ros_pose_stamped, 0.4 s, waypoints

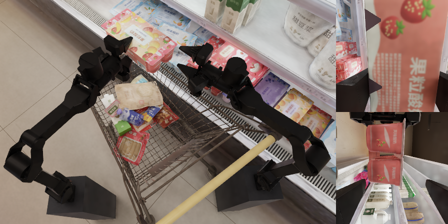R 353 -73 572, 61 79 4, -1 -4 100, 86. L 422 95 555, 79 -61 -3, 2 -2 100, 58. Camera -151 3 1206, 44 -3 -90, -6 -100 0
right_pose: {position: {x: 0.3526, y: -0.0735, z: 0.5720}, orientation: {x: 0.228, y: 0.655, z: 0.684, w: 0.228}}
right_gripper: {position: 0.0860}
left_pose: {position: {x: 0.4223, y: 0.0947, z: 0.5549}, orientation: {x: 0.645, y: 0.317, z: 0.309, w: 0.623}}
left_gripper: {position: 0.0581}

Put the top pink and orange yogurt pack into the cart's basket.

right_pose: {position: {x: 0.3499, y: -0.0784, z: 0.5617}, orientation: {x: 0.235, y: 0.662, z: 0.676, w: 0.223}}
right_gripper: {position: 0.0857}
left_pose: {position: {x: 0.4221, y: 0.0948, z: 0.5549}, orientation: {x: 0.645, y: 0.317, z: 0.309, w: 0.623}}
left_gripper: {position: 0.0173}
